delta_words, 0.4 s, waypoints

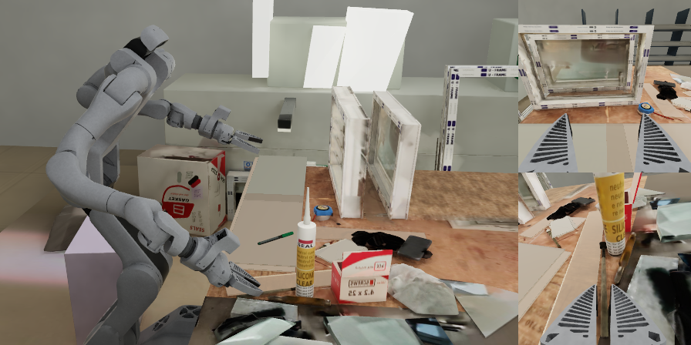R -9 809 1296, 70 66 28, 23 16 -96, 22. L -2 633 2035, 93 35 -9, -10 1 -99, 119. Camera 840, 0 34 94, 100 0 0

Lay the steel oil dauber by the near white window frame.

R left 2 down 13 away 1 tipaway 0 open 1
